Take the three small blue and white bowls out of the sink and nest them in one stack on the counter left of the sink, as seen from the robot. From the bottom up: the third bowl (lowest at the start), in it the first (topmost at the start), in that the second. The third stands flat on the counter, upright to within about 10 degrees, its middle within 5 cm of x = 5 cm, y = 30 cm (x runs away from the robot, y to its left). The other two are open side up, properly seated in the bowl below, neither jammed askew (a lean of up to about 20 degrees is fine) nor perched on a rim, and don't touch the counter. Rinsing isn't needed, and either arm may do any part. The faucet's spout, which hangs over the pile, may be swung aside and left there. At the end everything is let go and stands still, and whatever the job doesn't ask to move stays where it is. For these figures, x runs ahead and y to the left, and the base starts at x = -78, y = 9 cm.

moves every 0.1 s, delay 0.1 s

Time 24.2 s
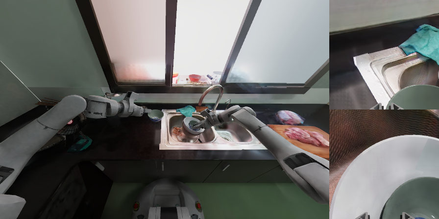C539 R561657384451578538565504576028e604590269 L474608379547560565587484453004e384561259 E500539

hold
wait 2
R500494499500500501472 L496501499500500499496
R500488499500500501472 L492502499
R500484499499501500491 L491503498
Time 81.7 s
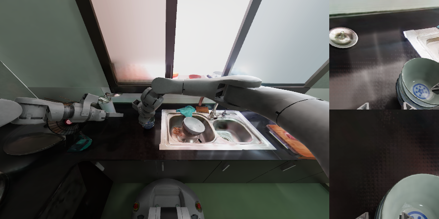C539 R460627370469585541554480582026e563548317 L427605365545563564589479459027e378547229 E500539

R539458490
R540458490
R533466493
R526473497e531469496
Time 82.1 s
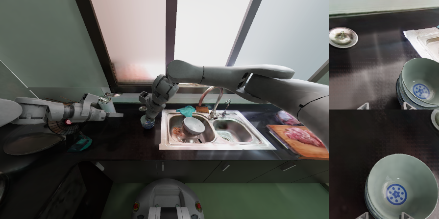C539 R474612365469586541554480582026e576540318 L427605365545563564589479459027e378547229 E500539

R514484499e519476498
R504488505
R499496502
R498498501
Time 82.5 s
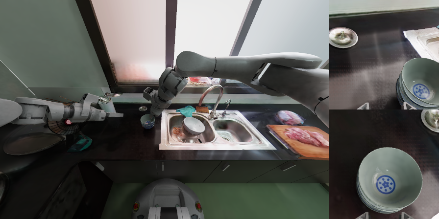C539 R480607364469585542554480582026e583534317 L427605365545563564589479459027e378547229 E500539

R498498501
R498498501
R499498501
hold
hold
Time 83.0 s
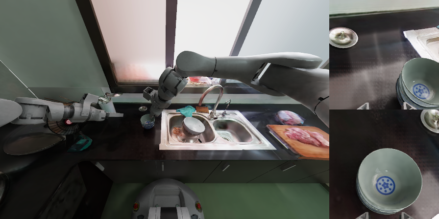C539 R480607364469585542554480581026e583534317 L427605365545563564589479459027e378547229 E500539

hold
hold
hold
hold
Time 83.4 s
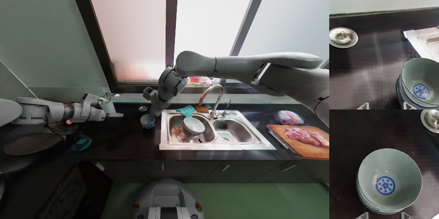C539 R479607364469585542554480581026e583534317 L427605365545563564589479459027e378547229 E500539

hold
hold
hold
hold
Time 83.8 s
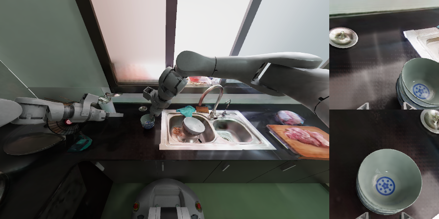C539 R479606364469585542554480581026e583534317 L427605365545563564589479459027e378547229 E500539

hold
hold
hold
hold
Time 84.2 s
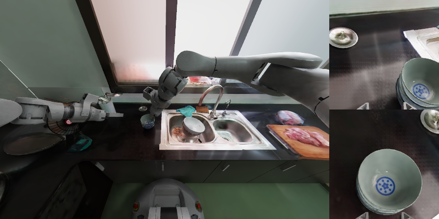C539 R479606364469585542554480581026e583534317 L427605365545563564589479459027e378547229 E500539

done
